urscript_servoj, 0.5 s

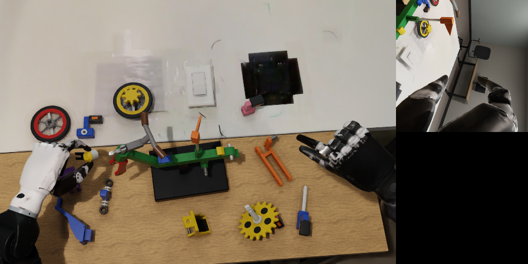R joints -52 -79 67 -27 -28 11 -51, 389 -189 341, 62 73 -28, 10 28 95, 37, tips 15 84 170, 14 137 190, 6 91 124, -8 97 116, -31 110 118. L joints -22 19 18 -11 34 -12 -43, 470 197 167, 33 -75 -58, 86 -2 51, 21, tips -11 98 162, -12 144 169, -3 110 116, 11 112 111, 35 114 109. Camera 139 15 1118, 35 -4 -94, -12 -99 0
servoj([-0.9123, -1.3791, 1.1687, -0.4747, -0.4854, 0.1909, -0.8966]) # right
rq_move(157) # right
set_thumb([0.015, 0.084, 0.170]) # right
set_index([0.014, 0.137, 0.190]) # right
set_middle([0.006, 0.091, 0.124]) # right
set_ring([-0.008, 0.097, 0.116]) # right
set_little([-0.031, 0.110, 0.118]) # right
servoj([-0.3876, 0.3334, 0.3104, -0.1925, 0.5858, -0.2010, -0.7499]) # left
rq_move(200) # left
set_thumb([-0.011, 0.098, 0.162]) # left
set_index([-0.012, 0.144, 0.169]) # left
set_middle([-0.003, 0.110, 0.116]) # left
set_ring([0.011, 0.112, 0.111]) # left
set_little([0.035, 0.114, 0.109]) # left

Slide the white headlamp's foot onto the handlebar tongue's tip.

servoj([-0.8678, -1.3143, 1.1002, -0.4412, -0.7480, 0.1973, -0.8846]) # right
rq_move(129) # right
set_index([0.014, 0.138, 0.190]) # right
servoj([-0.2351, 0.3185, 0.3034, -0.3377, 0.5271, -0.2843, -0.5240]) # left
rq_move(255) # left
set_thumb([-0.011, 0.097, 0.163]) # left
